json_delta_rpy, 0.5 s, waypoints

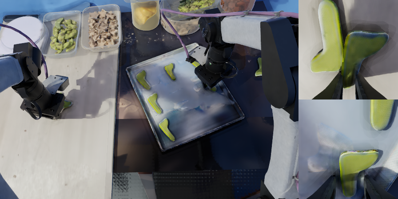R 382 -220 1, -1 0 -100, 50 -87 0, 32. L 352 258 13, 0 0 -100, -38 -92 0, 14. Camera -3 -3 688, 47 -3 -88, -15 -99 -5

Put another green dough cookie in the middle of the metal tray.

{"right": {"position": {"x": 3.3, "y": -15.3, "z": 53.0}, "rotation": {"roll": -0.1, "pitch": 0.1, "yaw": 6.5}, "grip": 0.44}, "left": {"position": {"x": -2.0, "y": -25.0, "z": 41.4}, "rotation": {"roll": 0.0, "pitch": 0.2, "yaw": 5.9}, "grip": 0.01}}
